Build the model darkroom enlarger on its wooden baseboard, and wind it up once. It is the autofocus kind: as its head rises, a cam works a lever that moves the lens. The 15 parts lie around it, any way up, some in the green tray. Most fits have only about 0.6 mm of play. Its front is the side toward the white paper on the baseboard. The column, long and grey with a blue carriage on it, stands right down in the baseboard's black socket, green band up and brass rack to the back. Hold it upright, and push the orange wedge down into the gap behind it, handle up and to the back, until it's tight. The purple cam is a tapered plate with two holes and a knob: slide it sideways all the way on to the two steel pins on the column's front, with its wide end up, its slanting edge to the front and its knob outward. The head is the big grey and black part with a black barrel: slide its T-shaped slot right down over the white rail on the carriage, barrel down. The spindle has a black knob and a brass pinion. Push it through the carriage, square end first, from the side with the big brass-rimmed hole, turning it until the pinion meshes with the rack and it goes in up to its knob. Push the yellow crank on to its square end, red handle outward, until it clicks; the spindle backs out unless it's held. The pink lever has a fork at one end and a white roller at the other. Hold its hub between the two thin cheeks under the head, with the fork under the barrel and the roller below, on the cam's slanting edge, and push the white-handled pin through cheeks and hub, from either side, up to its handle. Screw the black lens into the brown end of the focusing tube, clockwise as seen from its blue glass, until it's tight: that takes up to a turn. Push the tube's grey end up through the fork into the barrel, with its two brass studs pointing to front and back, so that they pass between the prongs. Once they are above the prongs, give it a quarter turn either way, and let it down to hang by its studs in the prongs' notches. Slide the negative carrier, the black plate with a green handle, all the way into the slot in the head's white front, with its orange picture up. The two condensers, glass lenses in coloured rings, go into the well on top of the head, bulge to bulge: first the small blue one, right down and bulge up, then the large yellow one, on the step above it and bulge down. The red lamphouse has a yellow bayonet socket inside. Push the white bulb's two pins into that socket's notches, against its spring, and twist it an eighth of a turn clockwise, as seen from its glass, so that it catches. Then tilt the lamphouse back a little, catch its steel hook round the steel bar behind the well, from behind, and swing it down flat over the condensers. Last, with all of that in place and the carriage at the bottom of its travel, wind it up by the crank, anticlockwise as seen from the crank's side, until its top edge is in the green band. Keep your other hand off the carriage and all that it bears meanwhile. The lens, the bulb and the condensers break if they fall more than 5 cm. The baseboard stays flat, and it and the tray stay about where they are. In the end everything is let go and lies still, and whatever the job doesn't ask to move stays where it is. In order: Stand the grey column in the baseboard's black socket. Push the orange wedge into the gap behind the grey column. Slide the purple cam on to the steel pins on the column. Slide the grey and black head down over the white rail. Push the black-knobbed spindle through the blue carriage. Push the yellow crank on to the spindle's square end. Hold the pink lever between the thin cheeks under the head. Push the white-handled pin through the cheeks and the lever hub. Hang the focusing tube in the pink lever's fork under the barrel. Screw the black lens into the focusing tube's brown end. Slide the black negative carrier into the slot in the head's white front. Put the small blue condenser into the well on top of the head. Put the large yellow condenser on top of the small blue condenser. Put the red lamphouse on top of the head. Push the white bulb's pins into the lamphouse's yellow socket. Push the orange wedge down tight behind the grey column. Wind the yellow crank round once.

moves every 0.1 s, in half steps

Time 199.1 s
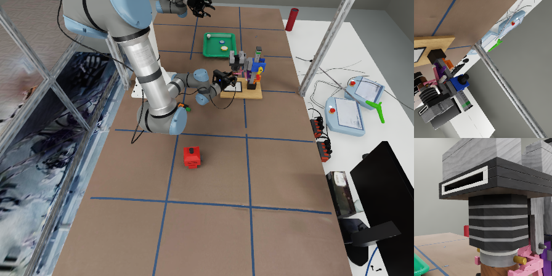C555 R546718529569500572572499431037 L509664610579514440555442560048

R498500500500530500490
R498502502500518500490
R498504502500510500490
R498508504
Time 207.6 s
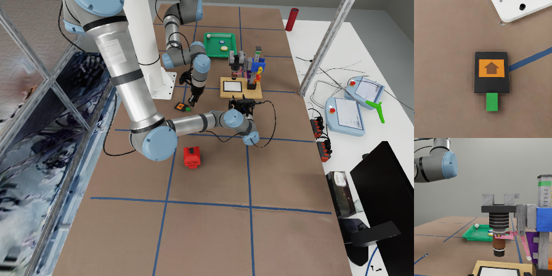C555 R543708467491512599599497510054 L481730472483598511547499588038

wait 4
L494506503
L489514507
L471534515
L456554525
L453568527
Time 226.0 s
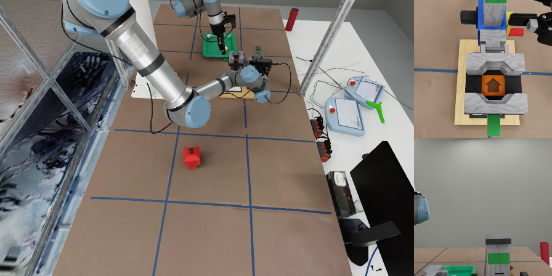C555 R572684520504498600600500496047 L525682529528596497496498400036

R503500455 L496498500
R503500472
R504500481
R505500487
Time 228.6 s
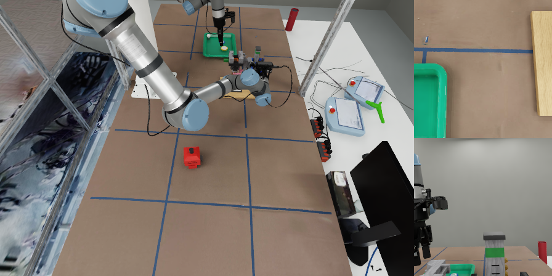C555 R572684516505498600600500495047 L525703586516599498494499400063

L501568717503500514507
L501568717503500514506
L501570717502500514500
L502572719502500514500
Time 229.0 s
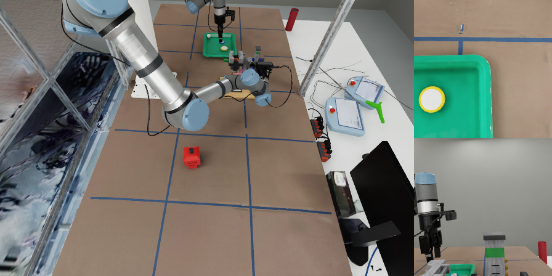C555 R572684516505498600600500495047 L525711612511599499494500400070

L502572719501502512500
L502572721501502512500
L501572717501502512500
L501570715501502512500
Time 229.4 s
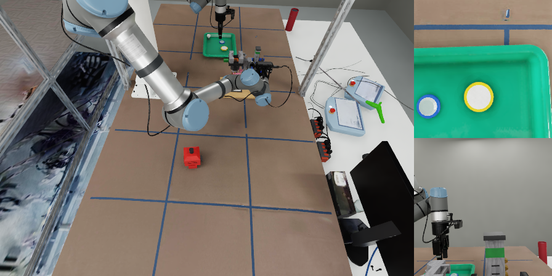C555 R572684516505498600600500495047 L525720638505600500493500400070

L501564695501502512500
L501556675503500510500
L501544637503500508500
L499532603
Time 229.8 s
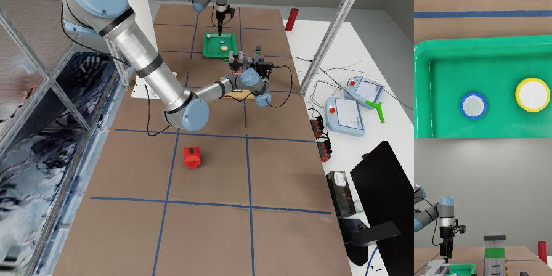C555 R572684516505498600600500495047 L526727659501600501492501400070

L499520566
L500512540
L500506522
L501502512
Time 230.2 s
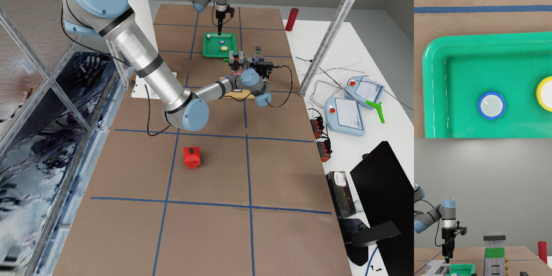C555 R572684516505498600600500495047 L525729665500600501492501400070

L501500506
L500500504
hold
hold
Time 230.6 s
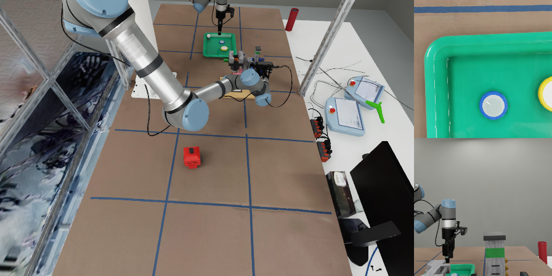C555 R572684516505498600600500495047 L525729665500600501493501400070

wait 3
L506508499
L512516499
L526538497
L538556494
L538568494
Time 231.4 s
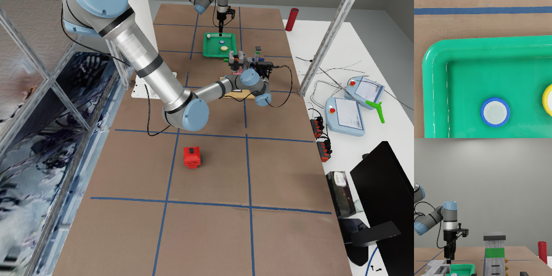C555 R572684516505498600600500495047 L528733665500600501493501400070

L534574494
L524570495
L514566497
L508562497
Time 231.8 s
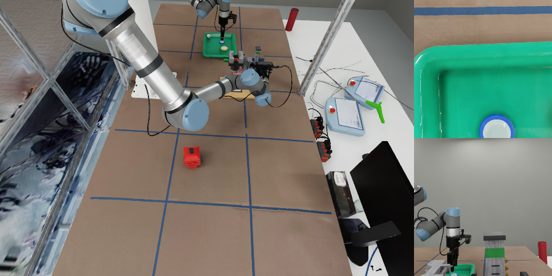C555 R572684516505498600600500495047 L531741665500600501493501400070

L504558498
L502548498
L502540496
L500526496
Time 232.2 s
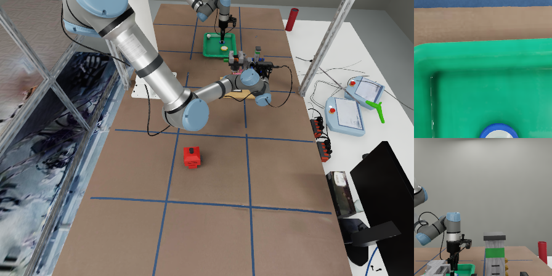C555 R572684516505498600600500495047 L532747665500600501493501400070

L500516496
L500510496
L500504498
hold
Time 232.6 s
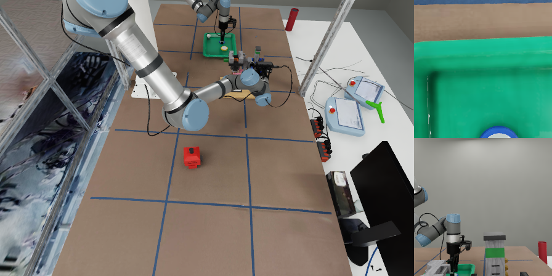C555 R572684516505498600600500495047 L532749665500600501493501400070

hold
hold
hold
L500500498500500500460
L500500500500500500460
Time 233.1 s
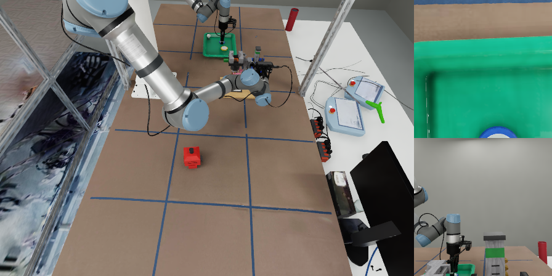C555 R572684516505498600600500495047 L532749665500600501493501400069

L500500500500500500460
hold
L500500500500500500460
L500500500500500500460
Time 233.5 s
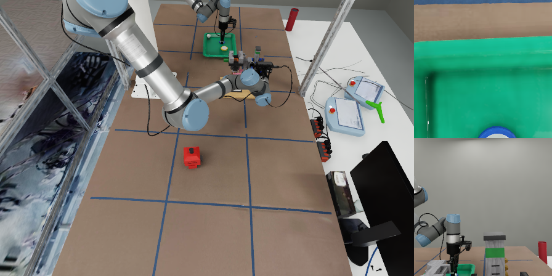C555 R572684516505498600600500495047 L532749665500600501493501400045

L500500500500500500460
L500500500500500500460
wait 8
L500490500
L500478500
L500450498
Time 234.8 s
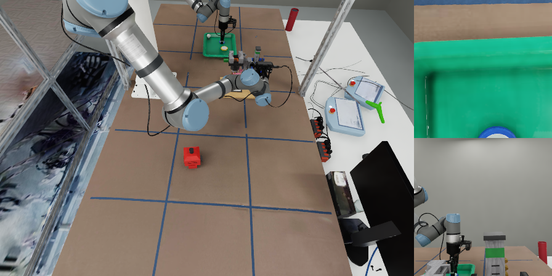C555 R572684516505498600600500495047 L532748665500600501492501400045

L500424498
L502404482
L503392468
L505386433
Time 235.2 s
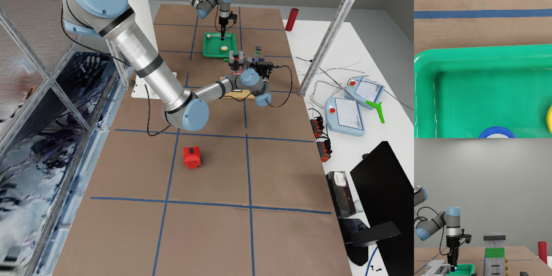C555 R572684516505498600600500495047 L532738663500600501492501400045

L508382405
L510374368500498498490
L513366340
L514362317
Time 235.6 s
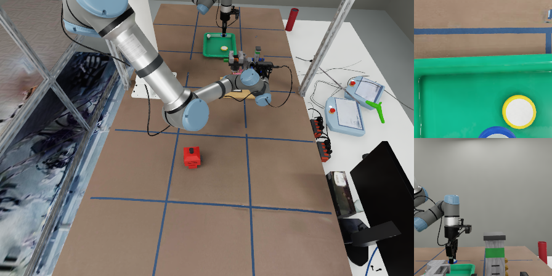C555 R572684516505498600600500495047 L533723648500600501493501400045

L515360305
L514364297
L514368291500498500490
L513374287
